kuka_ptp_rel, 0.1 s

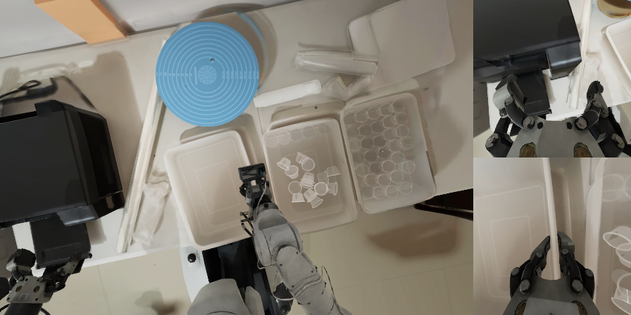R joints -96 -75 76 -116 -76 22 57, 394 -187 40, 63 8 -77, -3 -99 -12, 8. L joints 110 -80 -121 -133 52 -29 -61, 353 342 195, 77 -22 -60, -27 -96 0, 120. Camera 481 -164 710, -4 0 -100, -25 -97 0

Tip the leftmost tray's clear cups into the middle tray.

R: GRIP(0.0)
